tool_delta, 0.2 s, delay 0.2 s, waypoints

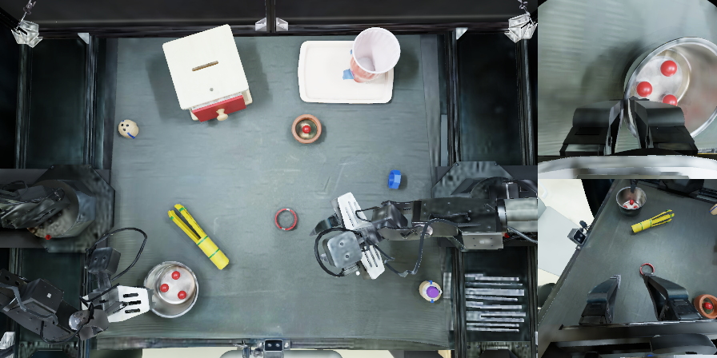R 88 708 -75, -65 70 -28, -38 1 92, 41. L -282 804 -193, 26 97 4, 95 -26 17, 3. Camera 849, -1 100 8, 100 1 0

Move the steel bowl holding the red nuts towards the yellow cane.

R500500500500500500499 L462565495500500499497
